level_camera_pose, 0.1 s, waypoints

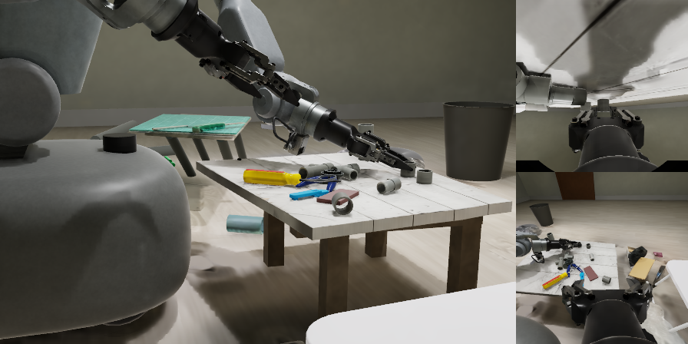R 26 70 870, 69 59 41, 49 3 -87, 97. L 287 221 1192, 84 37 -39, 42 0 91, 27. Camera 459, 0 19 98, 100 0 0
R506517468569559541549503413097 L572555548584537461542500591027

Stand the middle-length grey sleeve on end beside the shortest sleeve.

L571555548584538461542501591050
